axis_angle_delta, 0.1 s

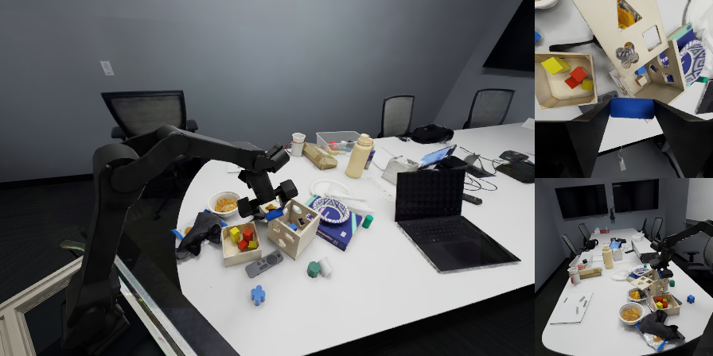R 458 -111 190, 29 -15 -95, 74 -60 32, 55. Camera 88 -341 643, 67 46 -59, 59 -81 3

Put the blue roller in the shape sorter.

position: 5.1 -3.0 0.0; rotation: 0.70 -0.64 0.33 2.7; gripper: 4.4
